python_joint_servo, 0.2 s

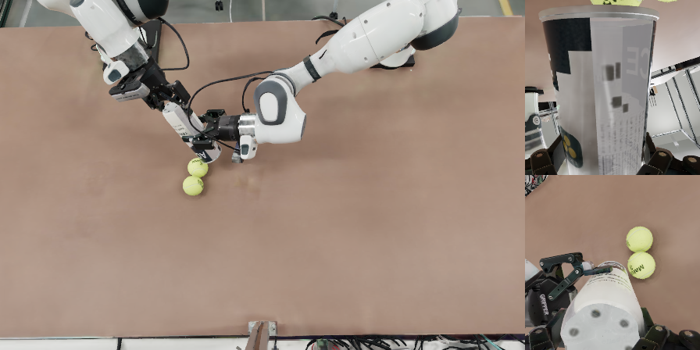R joints 22 -20 19 -156 43 166 19, 395 -216 249, 33 39 -86, -18 -87 -46, 74. L joints -18 54 -47 -89 -86 154 -23, 415 -203 197, -14 -96 -25, 94 -21 26, 75. Camera 864 34 1031, -34 -2 -94, 1 100 -2
right.servo_j([0.391, -0.349, 0.325, -2.727, 0.745, 2.892, 0.334])
right.gripper.move(0.074)
left.servo_j([-0.312, 0.945, -0.816, -1.549, -1.502, 2.689, -0.405])
left.gripper.move(0.075)

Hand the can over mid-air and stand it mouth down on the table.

right.servo_j([0.387, -0.348, 0.326, -2.724, 0.742, 2.890, 0.335])
right.gripper.move(0.034)
left.servo_j([-0.309, 0.943, -0.813, -1.553, -1.504, 2.685, -0.403])
left.gripper.move(0.085)
